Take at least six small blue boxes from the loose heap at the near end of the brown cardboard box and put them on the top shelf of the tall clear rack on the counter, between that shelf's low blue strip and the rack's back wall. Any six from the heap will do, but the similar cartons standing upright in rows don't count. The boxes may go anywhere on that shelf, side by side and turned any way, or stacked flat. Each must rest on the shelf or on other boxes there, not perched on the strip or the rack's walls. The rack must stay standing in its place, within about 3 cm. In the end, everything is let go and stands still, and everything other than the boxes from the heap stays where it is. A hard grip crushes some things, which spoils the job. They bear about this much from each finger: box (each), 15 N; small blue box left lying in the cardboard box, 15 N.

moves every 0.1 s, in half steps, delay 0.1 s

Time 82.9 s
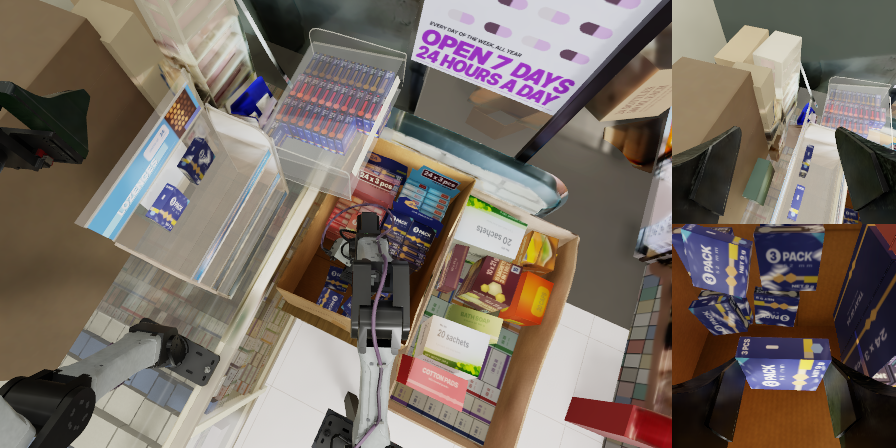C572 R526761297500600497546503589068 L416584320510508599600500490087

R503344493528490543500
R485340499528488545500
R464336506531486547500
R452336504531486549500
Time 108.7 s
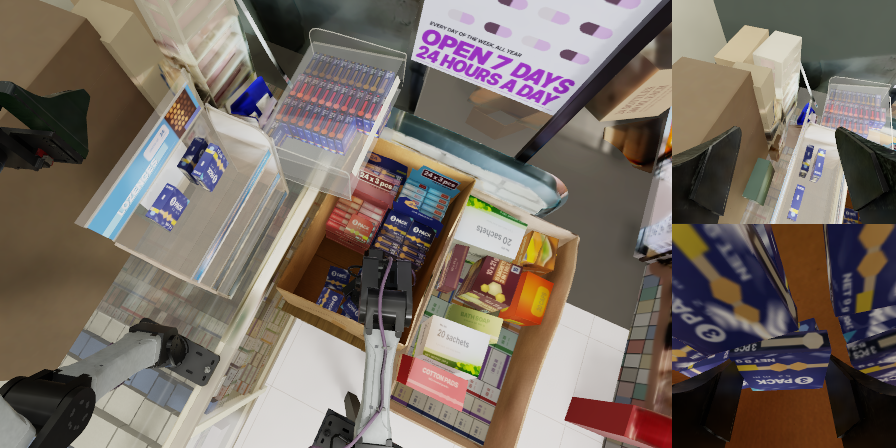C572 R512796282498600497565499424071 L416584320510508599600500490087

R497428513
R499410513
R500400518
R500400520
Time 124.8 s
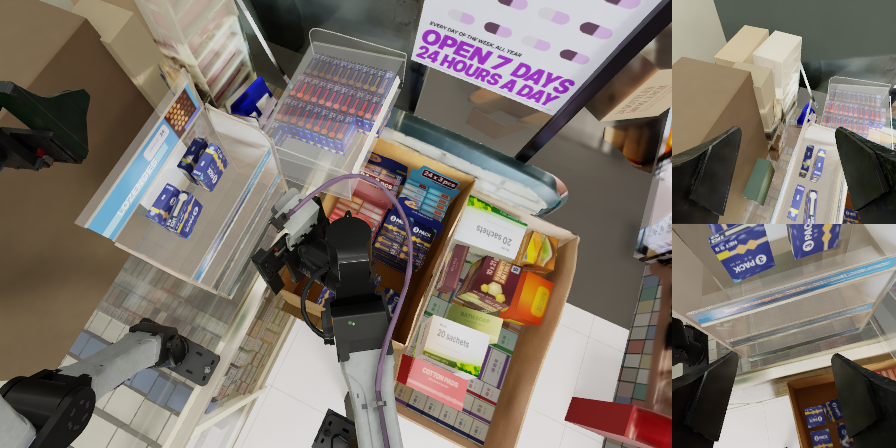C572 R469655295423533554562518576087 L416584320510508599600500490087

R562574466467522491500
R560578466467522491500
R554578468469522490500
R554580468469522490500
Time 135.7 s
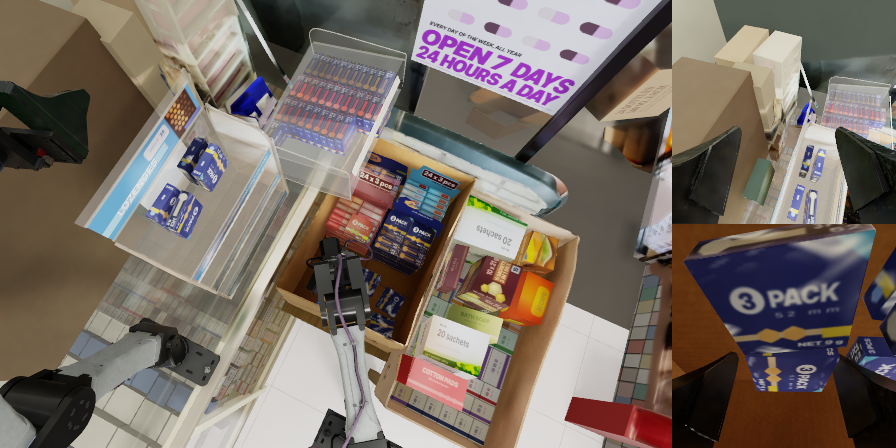C572 R491801290499600498591500457087 L416584320510508599600500490087

R505502493
R505502493
R503502493
R503502493
R503502493
R503502493
R503502493
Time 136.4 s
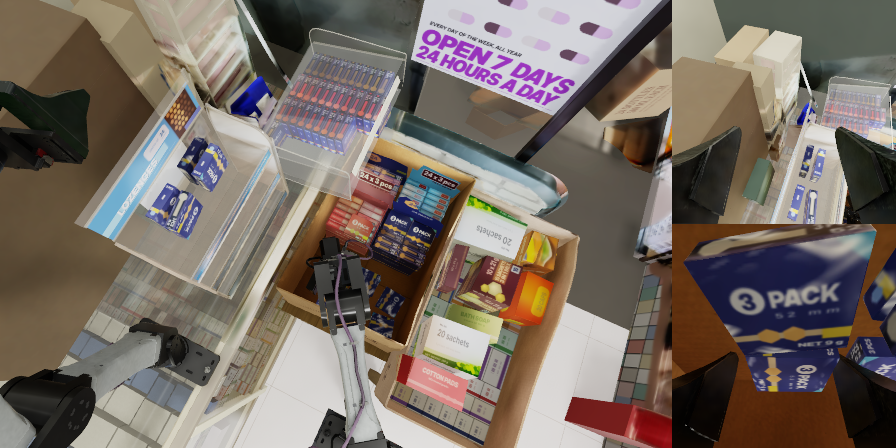C572 R491801290499600497591500457087 L416584320510508599600500490087

R503502493
R503502493
R503502493498500500495
R503502493498500500495
R501502494498500500494
R501502496498500500494
R501502496500500500494
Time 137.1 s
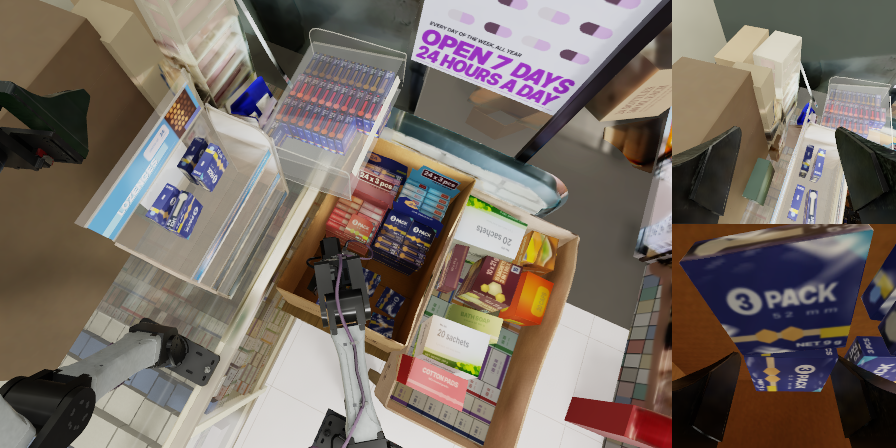C572 R491801289499600497590500457079 L416584320510508599600500490087

R501502496500500500494
R502502498500500500494
R500502498500500500494
R500502498500500500494
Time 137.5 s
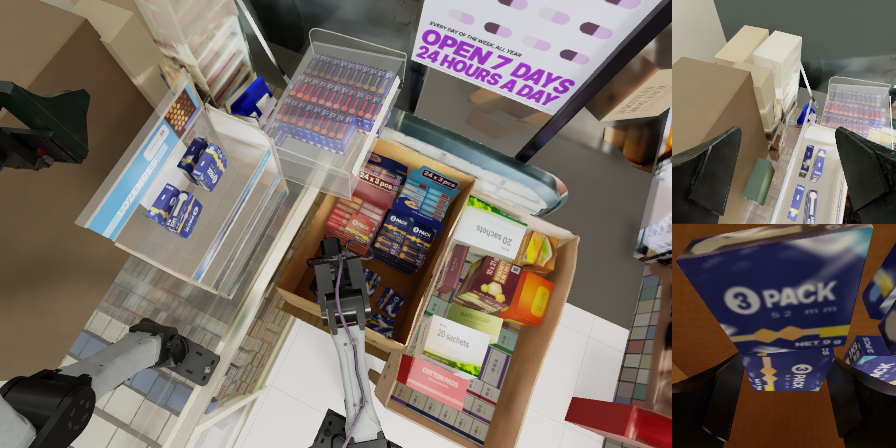C572 R491801289498600496590500457071 L416584320510508599600500490087

R500502498500500500494
R500502500502500500494
R500502500502500500494
R500502500502500500495
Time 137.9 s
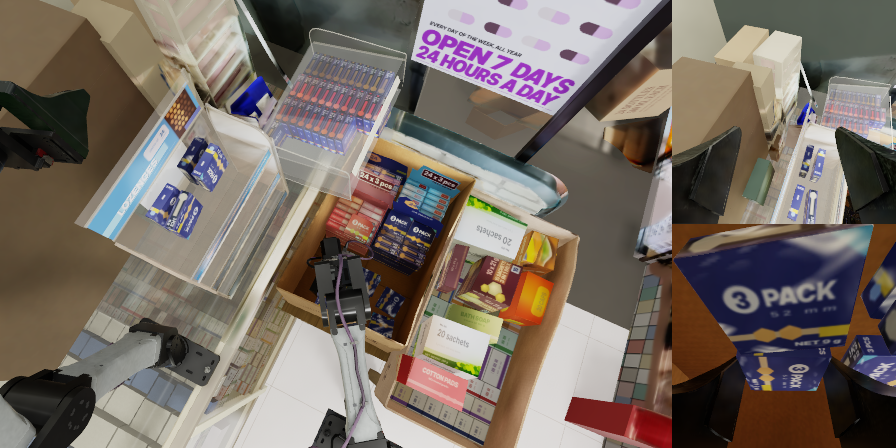C572 R491801289498600496590500457068 L416584320510508599600500490087

R500502500502500500495
R500502500502500500507
hold
hold
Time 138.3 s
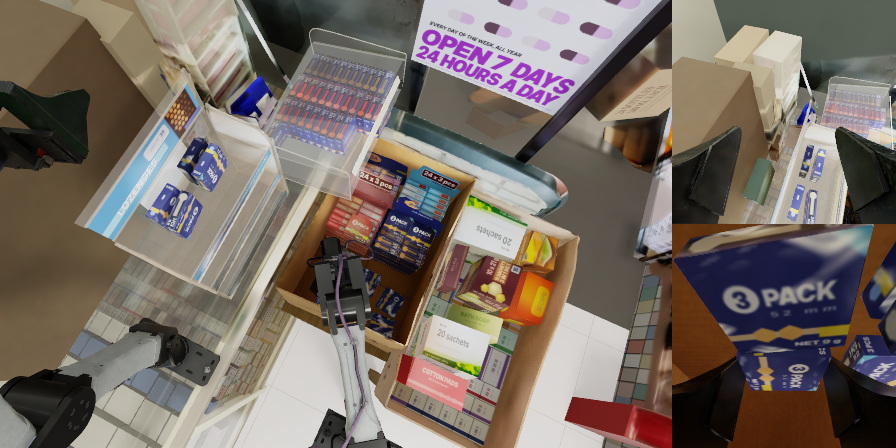C572 R491801289498600496590500457068 L416584320510508599600500490087

hold
R500500500
R500500502
R500492508
R497486515
R498462519
R499438525
R501418522
R501398524
R500382539
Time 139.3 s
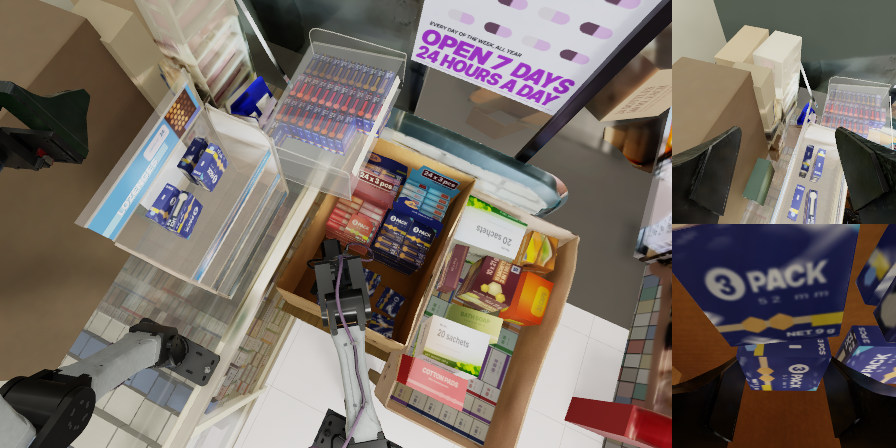C572 R492799286499600493590498457068 L416584320510508599600500490087

R499376551508498500500
R500380547508498500500
R504386536
R506388529
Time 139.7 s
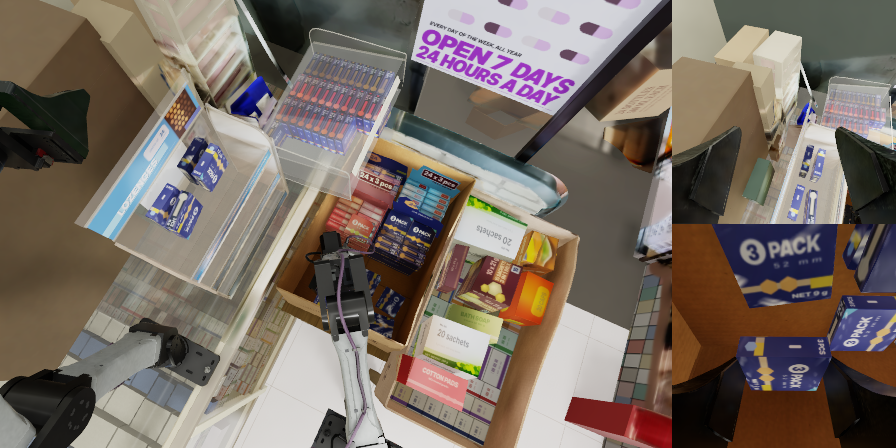C572 R491788289498600495590499457068 L416584320510508599600500490087

R510388528
R515368532509496502500
R521348532515490503500
R531338530526482507500
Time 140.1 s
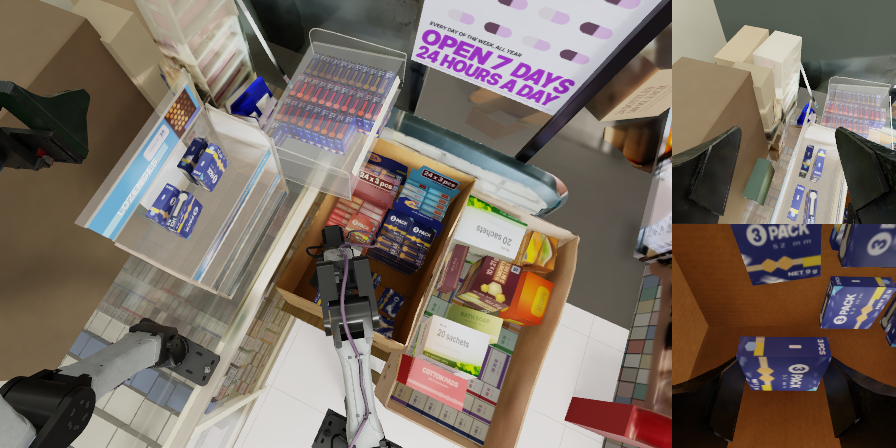C572 R493775289498600495591499458068 L416584320510508599600500490087

R538338533537476508500
R540346532543470511500
R534354544552466513500
R523352556557462516500
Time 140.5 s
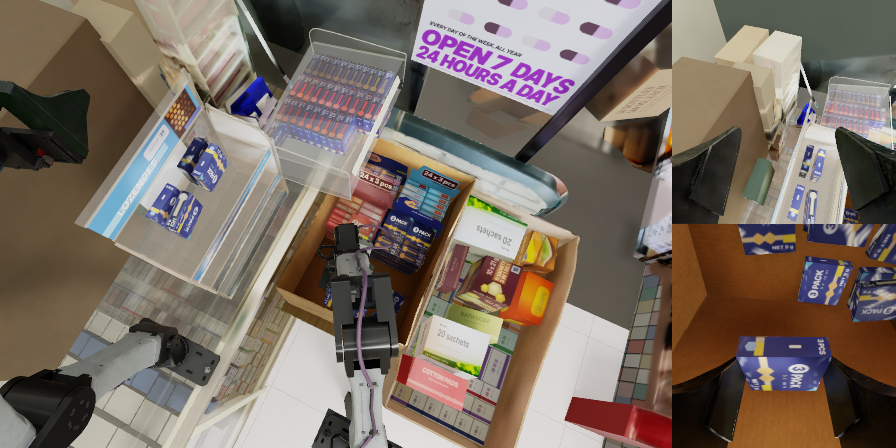C572 R501756287495600506594506468068 L416584320510508599600500490087

R513348561561460517500
R503342563563458517500
R497340560563458517500
R486338558563458517500
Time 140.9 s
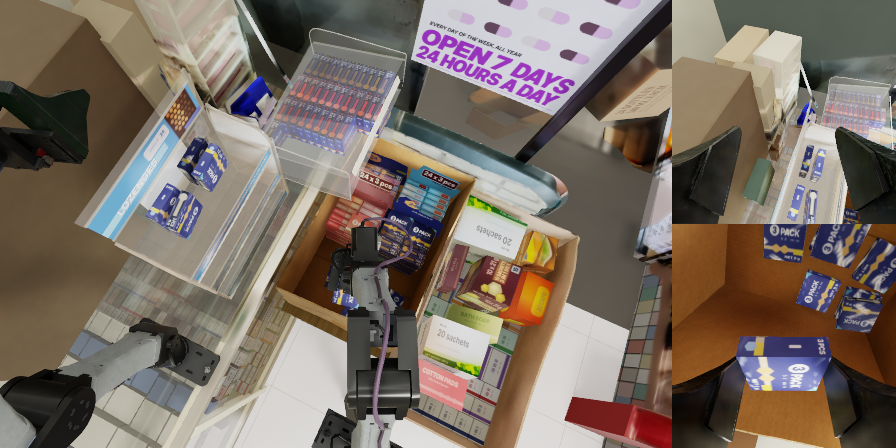C572 R504741290487597523597517484068 L416584320510508599600500490087

R479338554561458517500
R474338549561460517500
R469338544561460517500
R466338540561460517500
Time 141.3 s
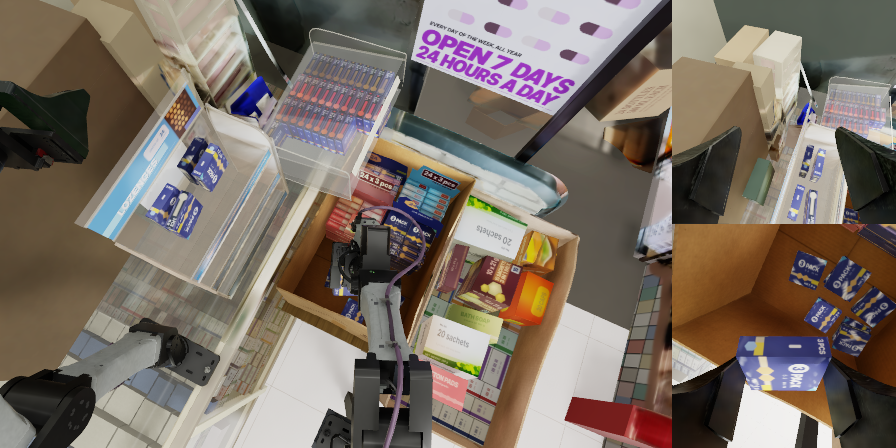C572 R502721294473587542596527507068 L416584320510508599600500490087

R463336539561460517500
R461334537561460517500
R459332536563458517500
R468360532552468513500
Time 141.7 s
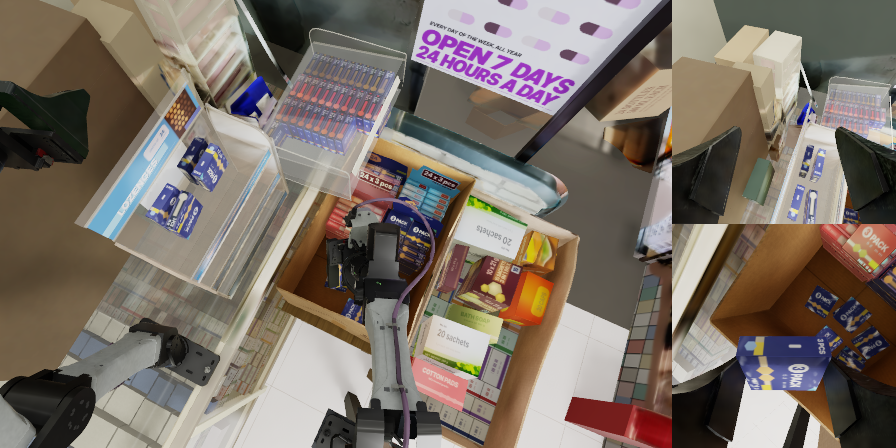C572 R498706297459575552591531528068 L416584320510508599600500490087

R465352536554468513500
R464338541558468514500
R470350539554474511500
R466334540560470512500
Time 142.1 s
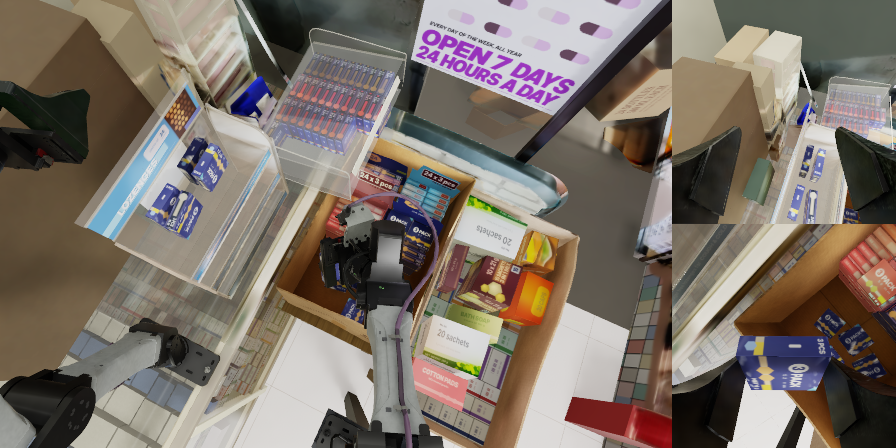C572 R494696299448565555585531542068 L416584320510508599600500490087

R472358533551478509500
R467344536556472512500
R474360530551478509500
R465338536560474512500
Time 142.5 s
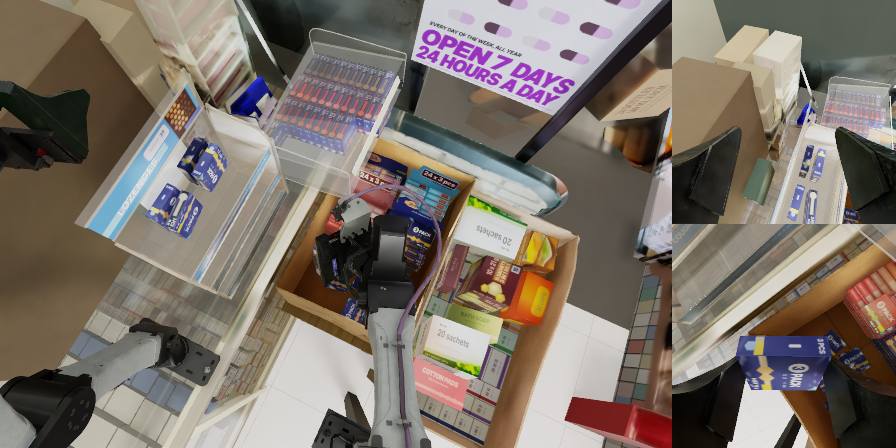C572 R491689301442559556580531551068 L416584320510508599600500490087

R472356531553478509500
R465334534561474509500
R471350529555478508500
R460332531562472511500
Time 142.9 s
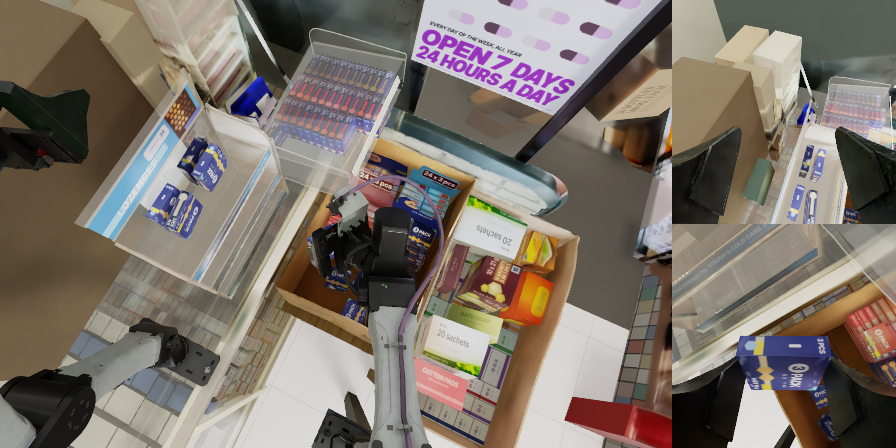C572 R489681304435550558575529559068 L416584320510508599600500490087

R466354522555476508500
R457336526561472509500
R465358520555476507500
R452342525559472510500
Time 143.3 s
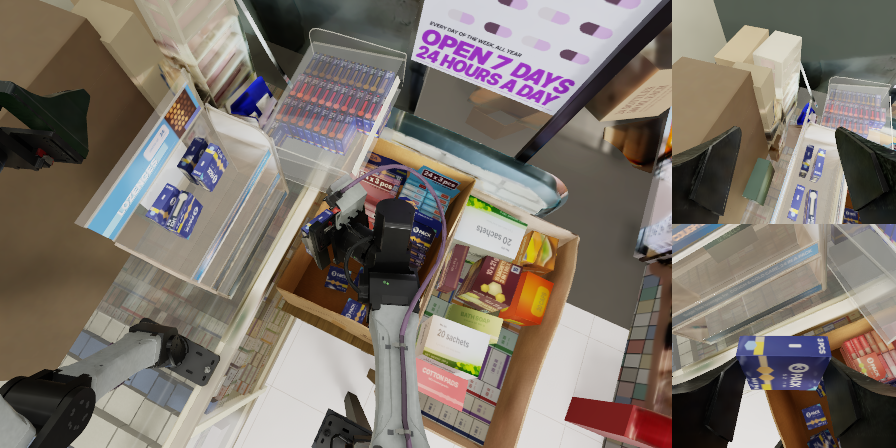C572 R486670308429539559569523569068 L416584320510508599600500490087

R457364518553476507500
R445352520557470510500
R434348527560466512500
R444366523554470511500
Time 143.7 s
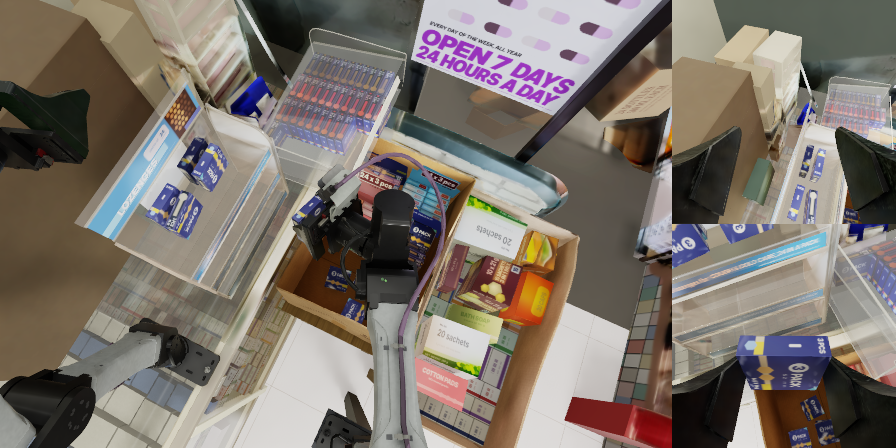C572 R481660312422528557562514577068 L416584320510508599600500490087

R435360522556468512500
R419360524556466514500
R431372519550472512500
R416368520554470513500
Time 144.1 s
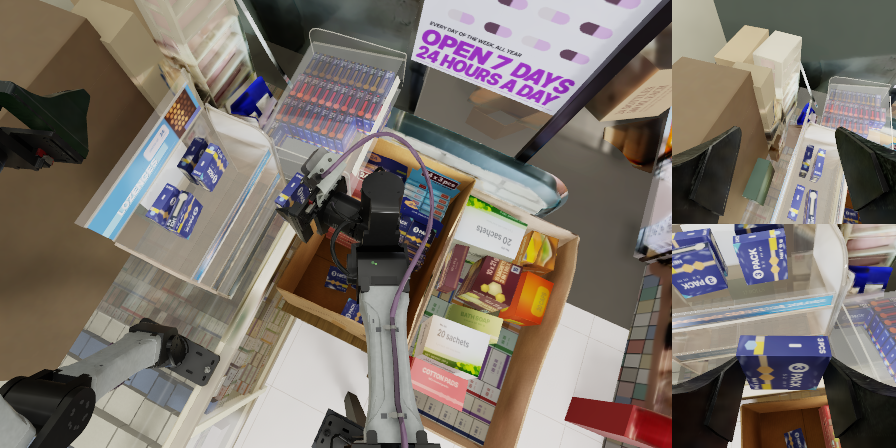C572 R473652317416517551553506585068 L416584320510508599600500490087

R416382516545476511500
R405384525543480511500
R412398517537484508500
R416412520530492508500
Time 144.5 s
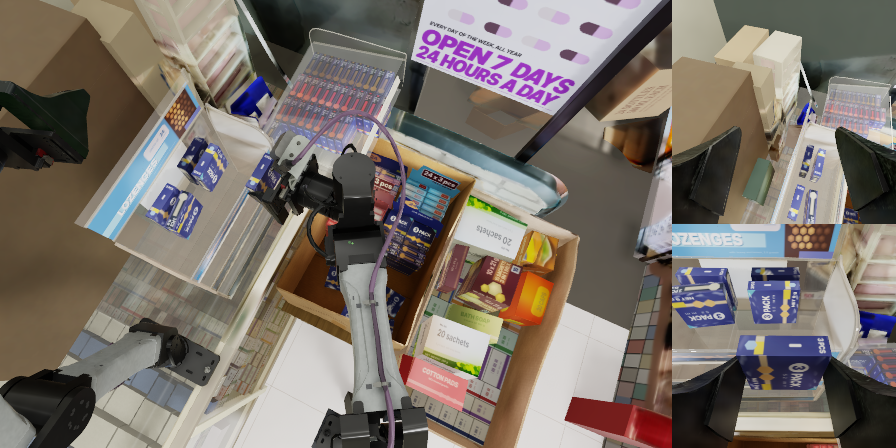C572 R461647322410509543543498590068 L416584320510508599600500490087

R420420526526498507500
R441424521524500507500
R445438518518502506500
R450450517513502505500
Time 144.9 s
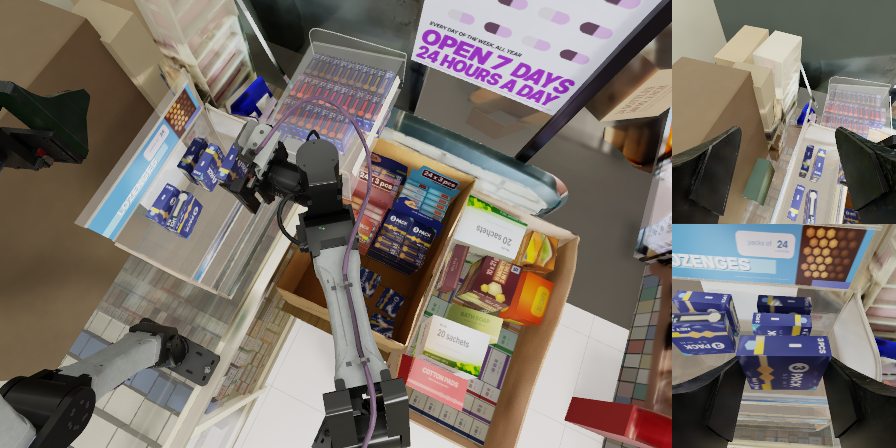C572 R449646326408508539539496592068 L416584320510508599600500490087

R458464515509504504500
R465478508505502503500
R478474501
R489474498503502503500
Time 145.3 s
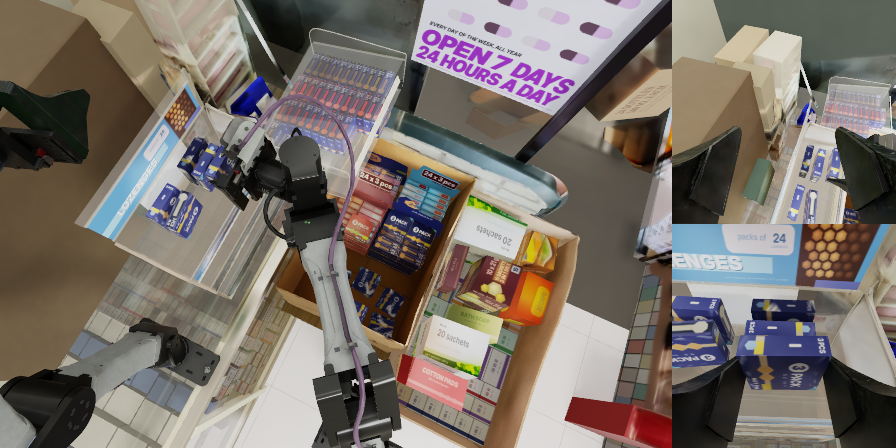C572 R444651329409510540540498592068 L416584320510508599600500490087

R490474494502500502500
R490478492500500502500
R490478492
R490478494503500503500
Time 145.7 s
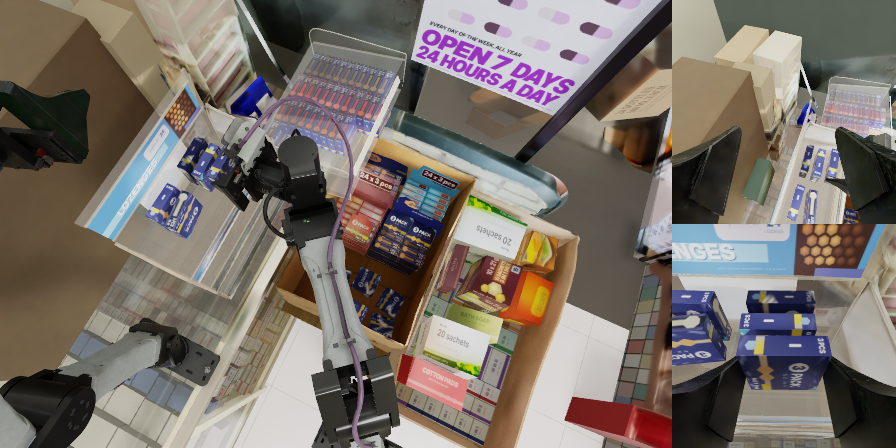C572 R444654330409512541541500591068 L416584320510508599600500490087

R490478492503498503500
R490482490502498502500
R492484490
R492484490502498502500
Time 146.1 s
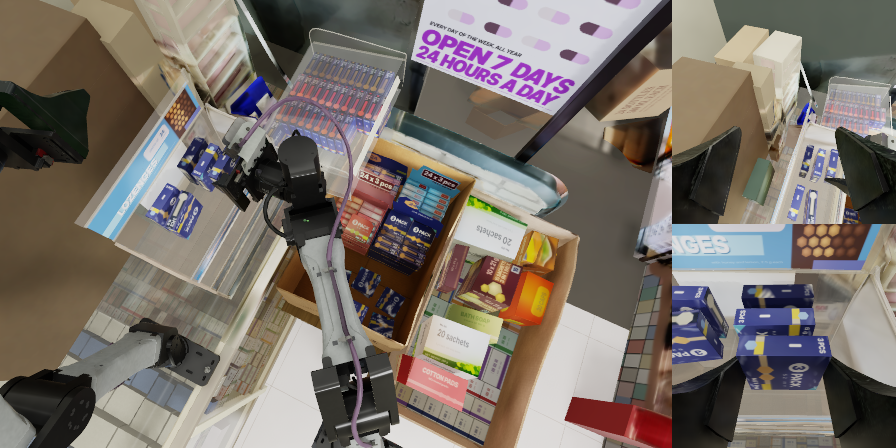C572 R444656330410514541541502591068 L416584320510508599600500490087

R492482490
R492482490
R492482490
R492482490
R490482490
R492482490
R492482490
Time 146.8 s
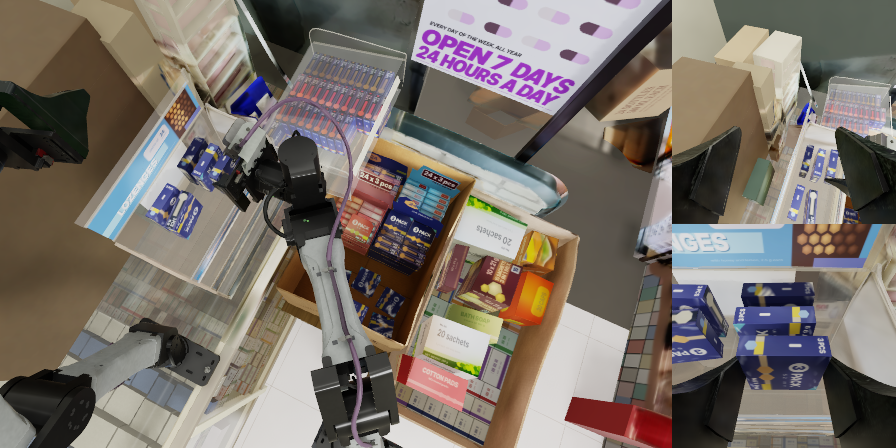C572 R444656330410513541541501591068 L416584320510508599600500490087

R494484491
R494484491
R499484494
R501484494
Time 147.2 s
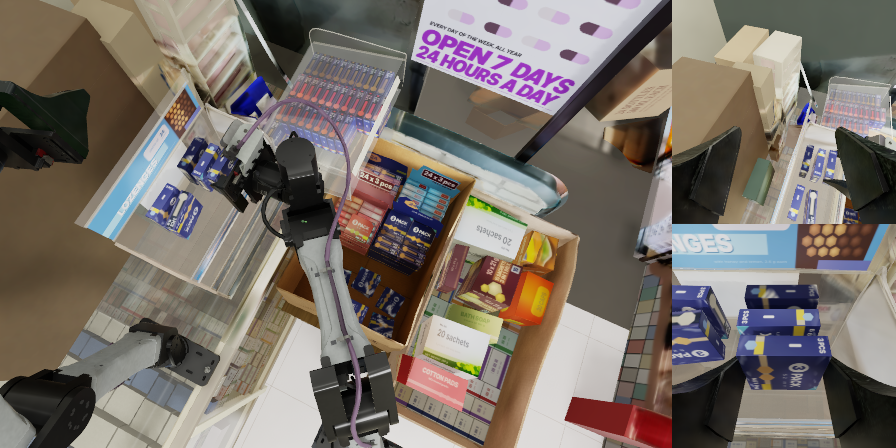C572 R443656330409513540541501591068 L416584320510508599600500490087

R501484496
R501484496
R503486497
R504486499
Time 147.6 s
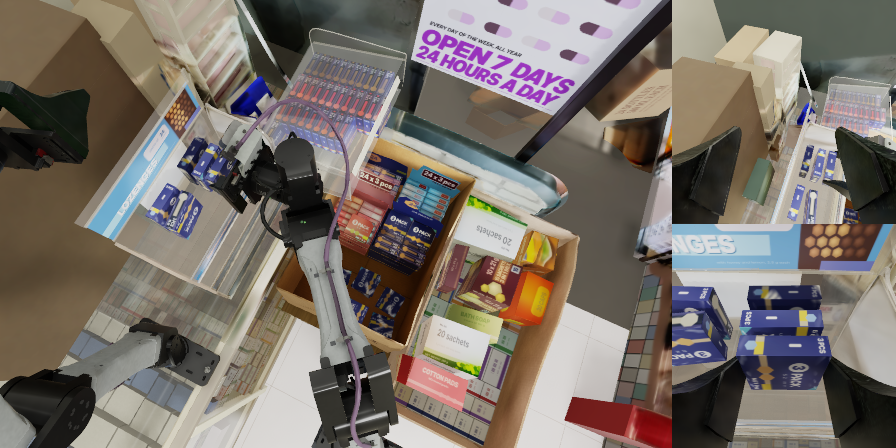C572 R442656329409513540541501591068 L416584320510508599600500490087

R504486499
R502486500
R502488502
R502488502
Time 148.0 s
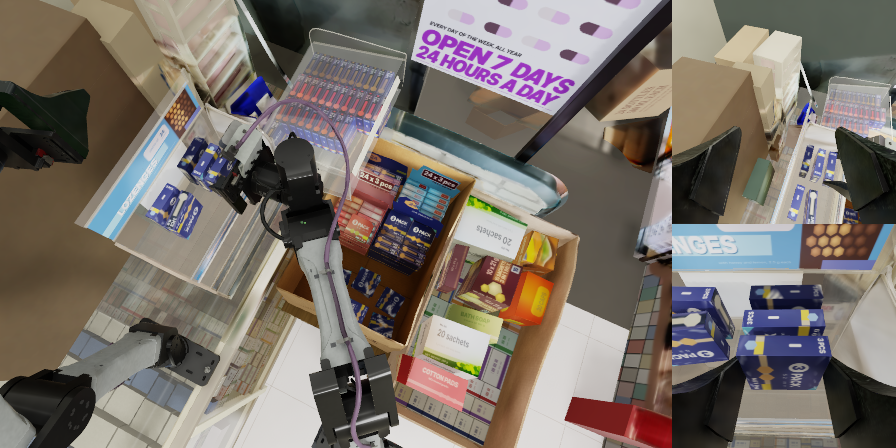C572 R443655329409513540541502591068 L416584320510508599600500490087

R503490503
R503492503
R501492504
R501492504
R501494504
R501492504
R500494502
R500492502
R500492502
R500494502
R500494502
R500494502
R498494502502500502520
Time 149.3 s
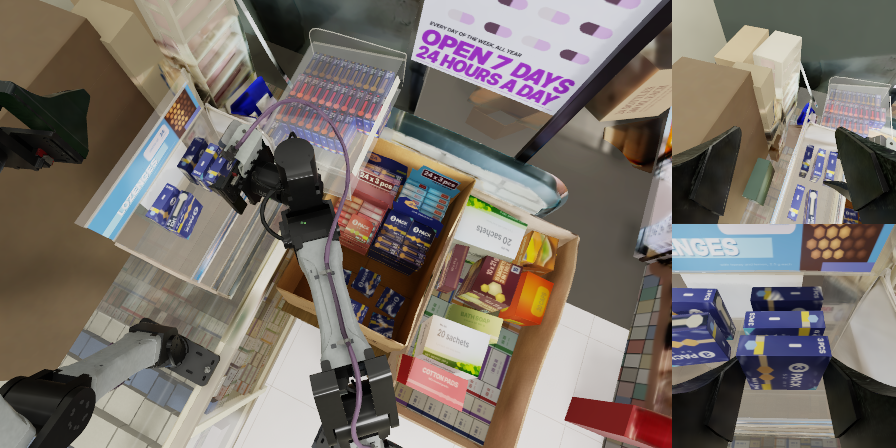C572 R443655328409513540541502591068 L416584320510508599600500490087

R498494500500500502520
R498494502500500500514
R500496502
hold
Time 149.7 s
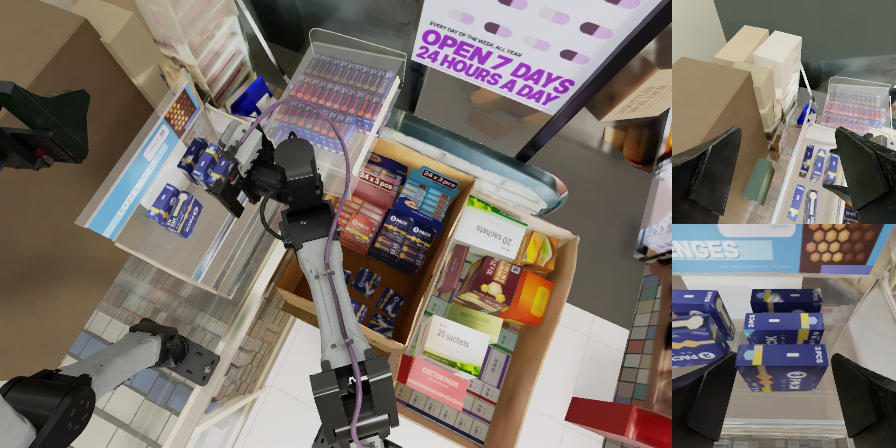C572 R442654329409512540541501591087 L416584320510508599600500490087

R500508500
R500510498
R500510498
R500510498
R502510500
R502508500
R500510500
R500508498
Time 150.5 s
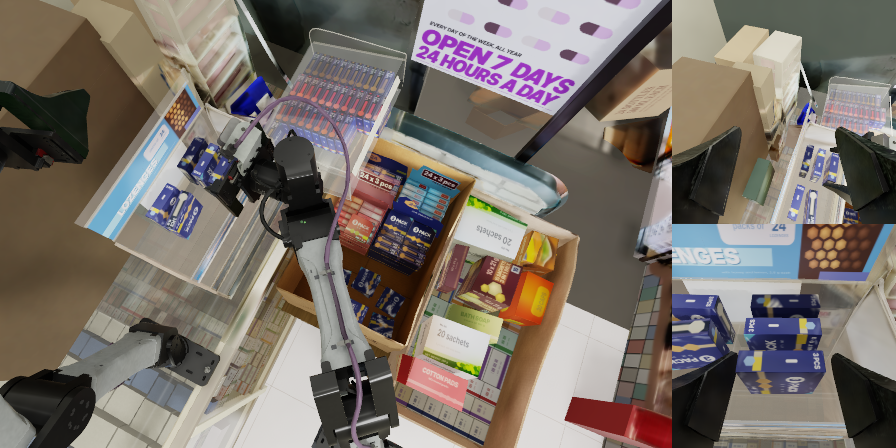C572 R442653329409512540541501591087 L416584320510508599600500490087

R500508500
R500506500
R500504500
hold
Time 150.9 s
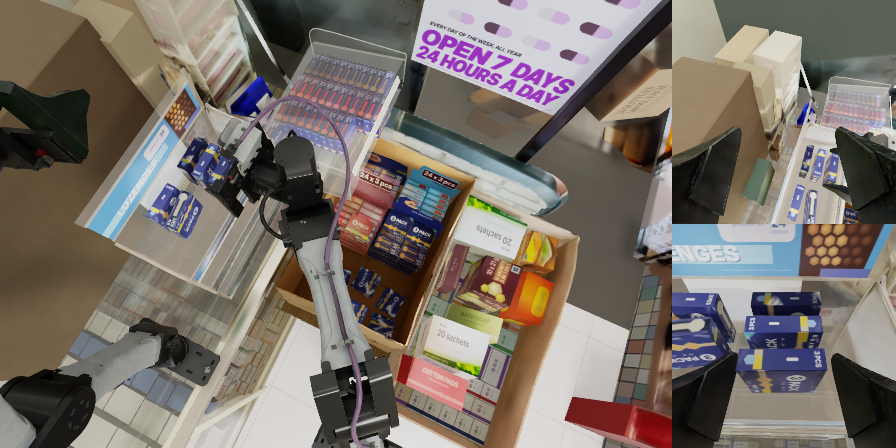C572 R442653329409513540541501591087 L416584320510508599600500490087

hold
R505486497
R509468494
R527450484
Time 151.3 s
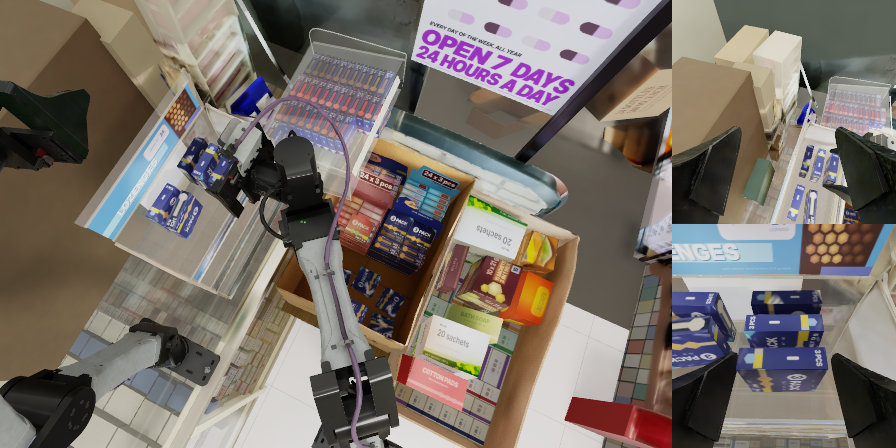C572 R443654328409514540541503591087 L416584320510508599600500490087

R543432474
R570438464502502500500
R585448457500504500500
R578466456498502498500
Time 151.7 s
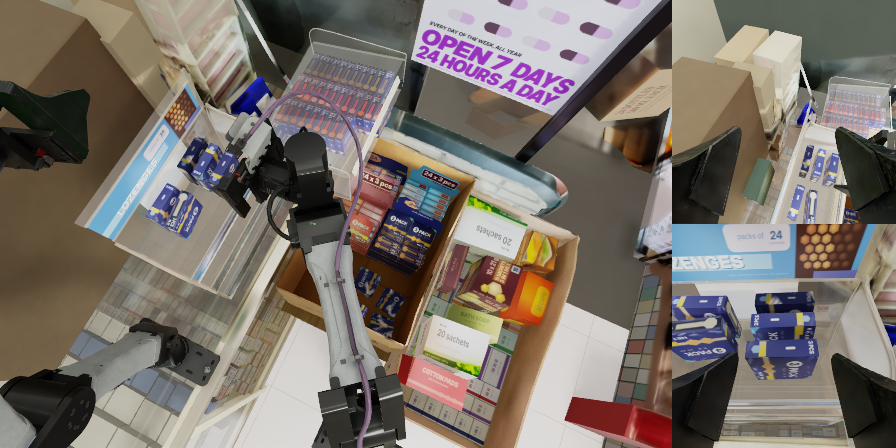C572 R451644326411513543544503590087 L416584320510508599600500490087

R574504453487506495500
R572534454478508493500
R570552456471510490500
R570558456469514490500
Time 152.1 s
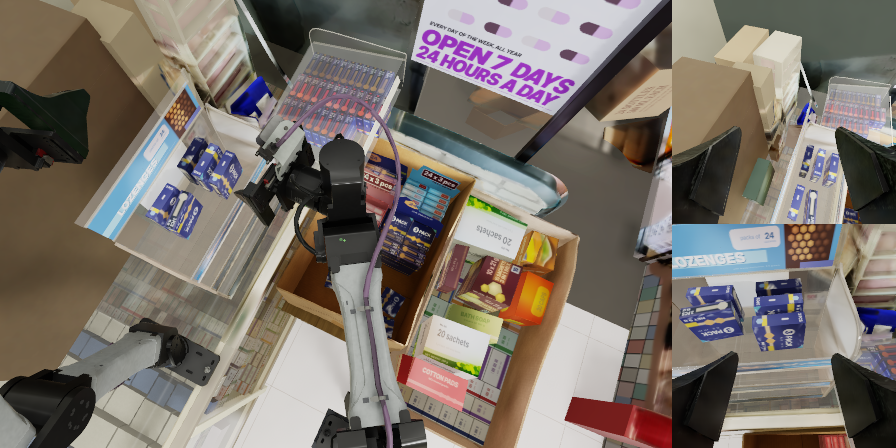C572 R462642321413517547549507587087 L416584320510508599600500490087

R570562454469518488500
R564562455471518488500
R563568460471520488500
R563576462470522486500
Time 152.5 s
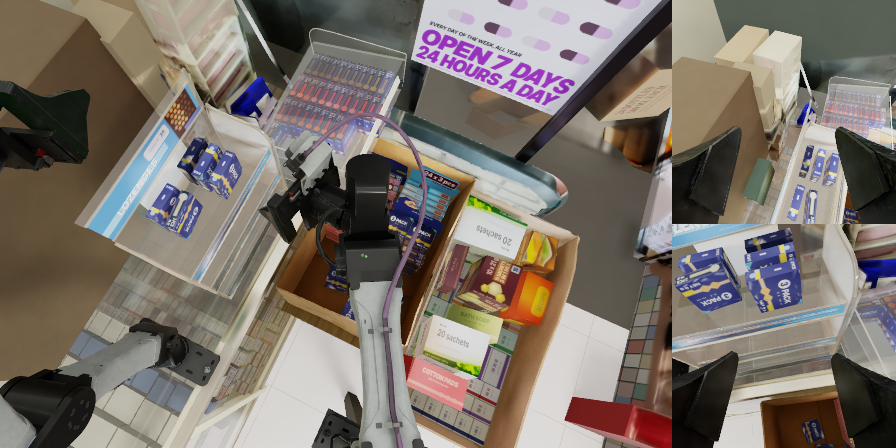C572 R472648315419527551557517581087 L416584320510508599600500490087

R559580462470522486500
R557584463470524486500
R555586463470524486500
R552582464471522488500
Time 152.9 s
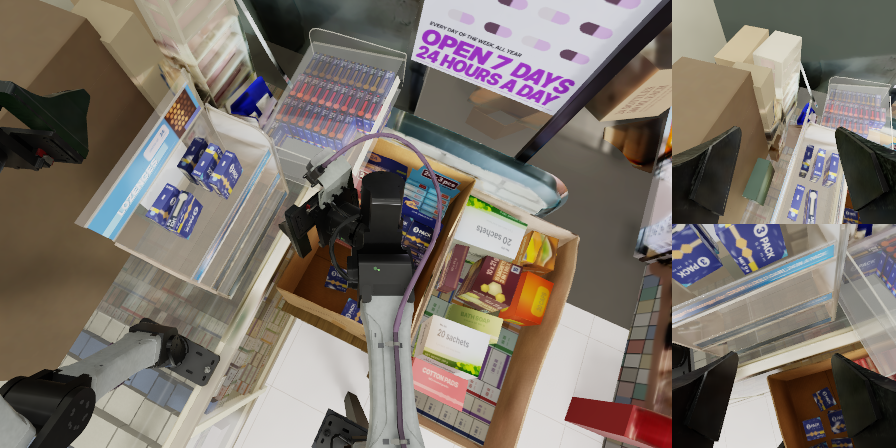C572 R481659309428541556568525569087 L416584320510508599600500490087

R552584466471522488500
R552588464468524486500
R548584465471522488500
R547586463471524488500
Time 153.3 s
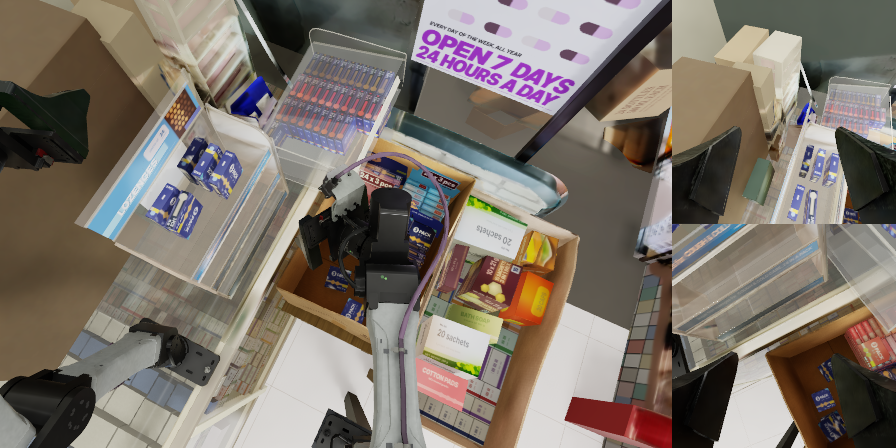C572 R487669305435551557575529559087 L416584320510508599600500490087

R547588463469526488500
R543584464469524488500
R544586466469526488500
R544592466467526489500
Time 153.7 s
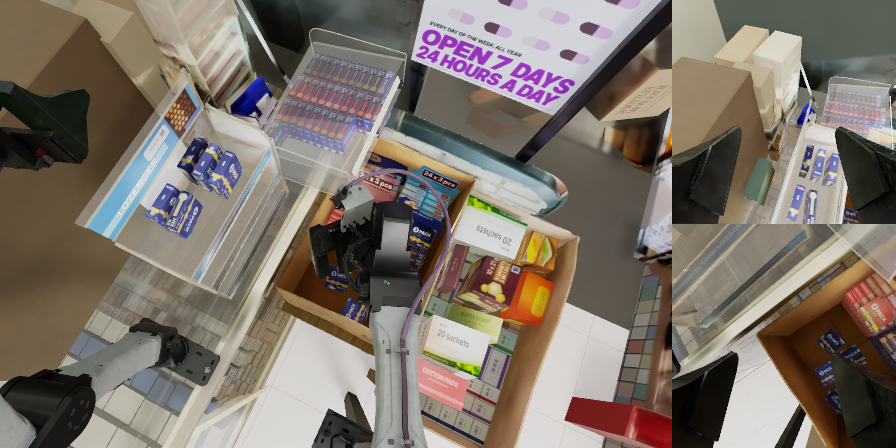C572 R493681301446563556584531545087 L416584320510508599600500490087

R541592464467526491500
R542596466465528491500
R540604467463528492500
R538606467463526492500
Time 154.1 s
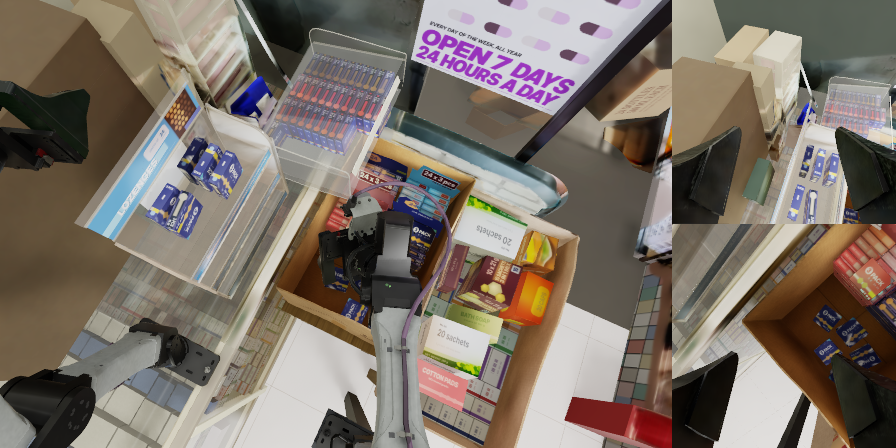C572 R498689297455571554589531533087 L416584320510508599600500490087

R536616468461528490500
R536620470461528490500
R535612472465528489500
R533612474465528489500
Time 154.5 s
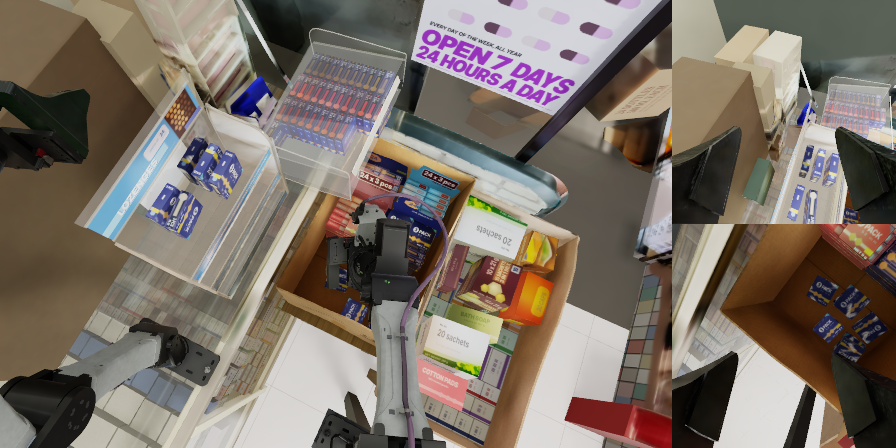C572 R503704293466583545594531515087 L416584320510508599600500490087

R534612476467528489500
R532608479469528490500
R529612475467528489500
R529614475467528489500
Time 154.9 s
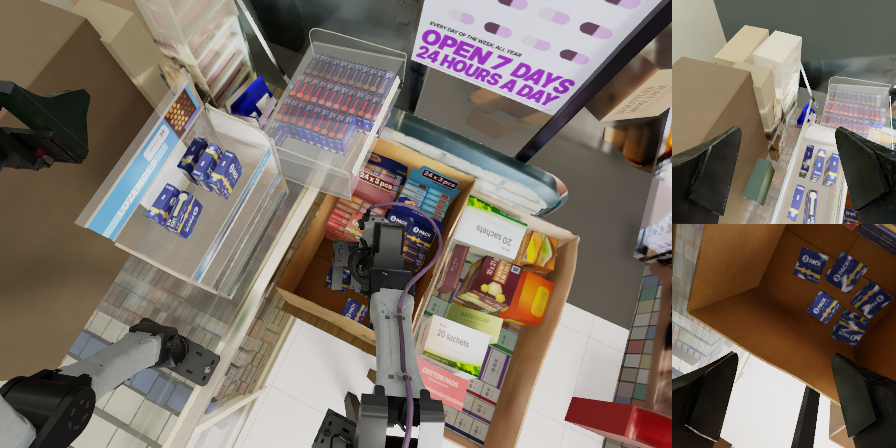C572 R506717291475590536596527499087 L416584320510508599600500490087

R527608476469528488500
R525610472469528488500
R522608471469528488500
R520604471469526488500
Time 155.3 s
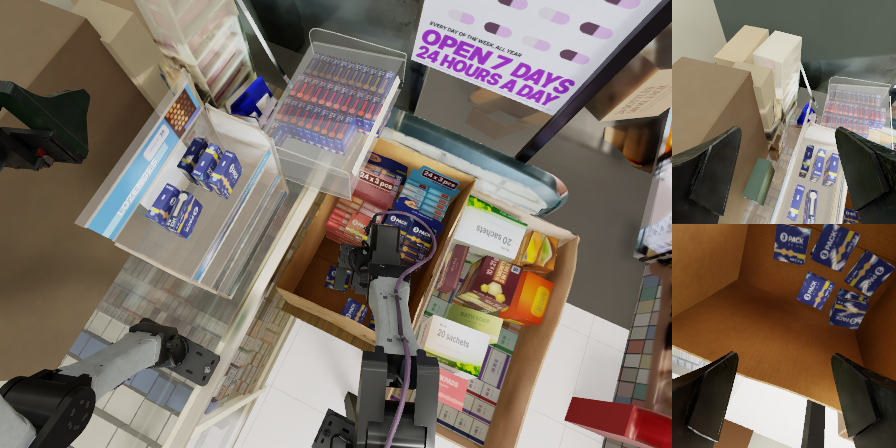C572 R509730288484595525597521484087 L416584320510508599600500490087

R516606468469526488500
R512604471468528486500
R511594477473526488500
R505596476473526488500
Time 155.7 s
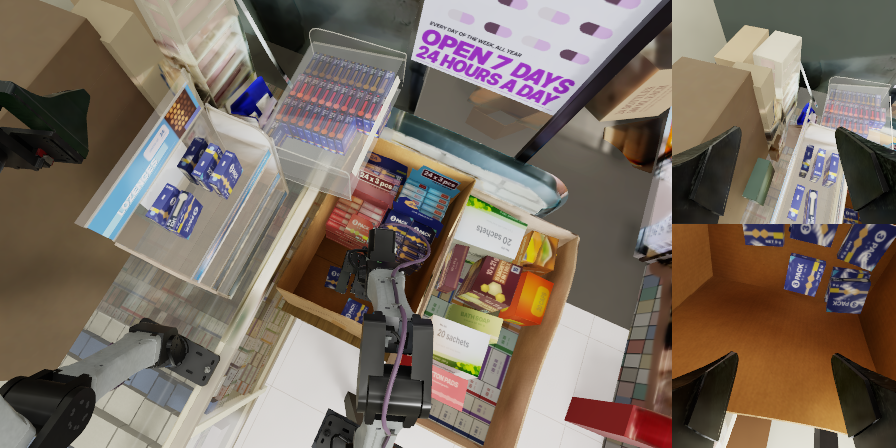C572 R512744284490599512594513469087 L416584320510508599600500490087

R499598469473524488500
R496586470475518489500
R495584468477516491500
R498578470482512492500
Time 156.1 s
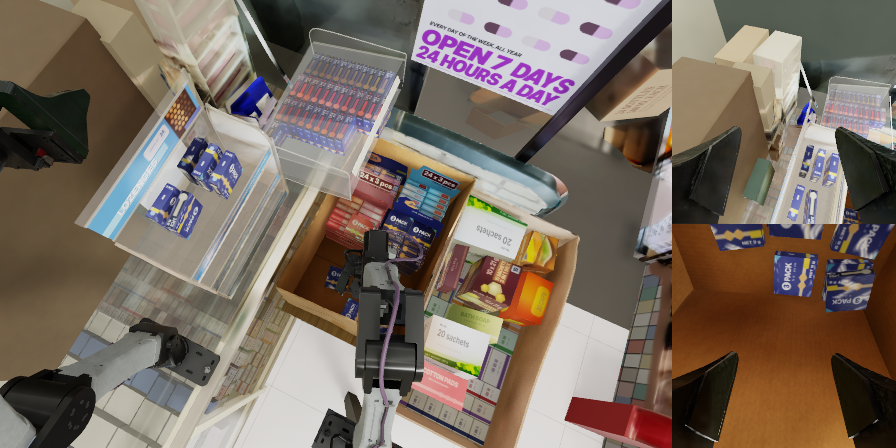C572 R511754283495600504592506460087 L416584320510508599600500490087

R498570472486510493500
R498566472487506495500
R498560472489504496500
R497556476491502496500
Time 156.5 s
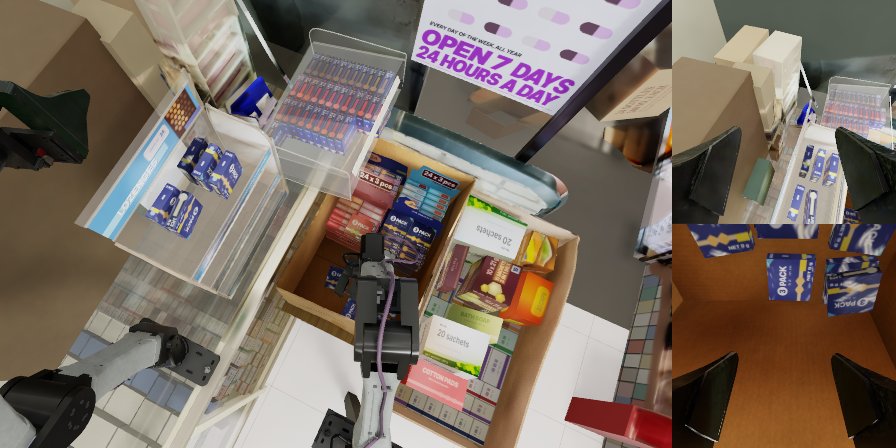C572 R511762282497600500590503456087 L416584320510508599600500490087

R498550474491500496500
R498546472491500498500
R498542474491500498500
R498542472489500498500
